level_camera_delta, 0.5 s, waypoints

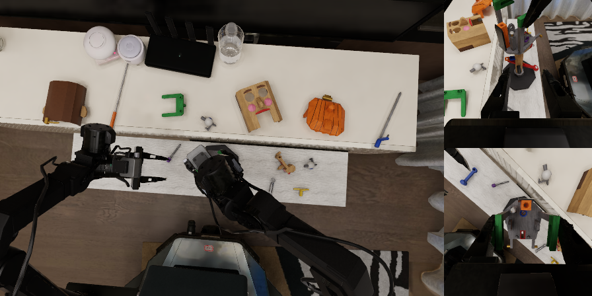R -32 696 -6, -34 84 43, 79 0 61, 78. L -152 720 -20, 92 39 -7, -7 0 -100, 46. Camera 870, -1 100 5, 100 1 0

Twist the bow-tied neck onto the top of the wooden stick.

R502501500499543499459 L500500500500500500501
